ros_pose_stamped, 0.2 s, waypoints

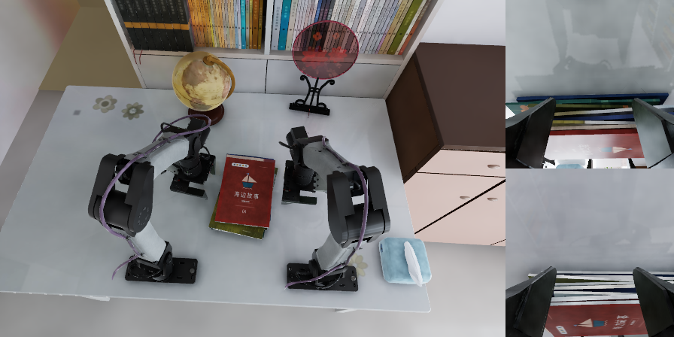R 261 -130 40, -2 -3 -100, -100 10 2, 87. L 263 127 46, 1 1 -100, 98 -18 0, 87. Camera -145 -27 917, 48 1 -88, 4 -100 1
right_pose: {position: {x: 0.2610, y: -0.1303, z: 0.0398}, orientation: {x: 0.672, y: -0.740, z: 0.002, w: 0.017}}
right_gripper: {position: 0.0869}
left_pose: {position: {x: 0.2632, y: 0.1268, z: 0.0455}, orientation: {x: -0.768, y: -0.640, z: -0.005, w: 0.002}}
left_gripper: {position: 0.0866}

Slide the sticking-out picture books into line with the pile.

right_pose: {position: {x: 0.2684, y: -0.1280, z: 0.0786}, orientation: {x: 0.766, y: -0.643, z: 0.000, w: 0.008}}
right_gripper: {position: 0.0870}
left_pose: {position: {x: 0.2184, y: 0.1417, z: 0.0837}, orientation: {x: -0.840, y: -0.538, z: -0.057, w: 0.042}}
left_gripper: {position: 0.0870}
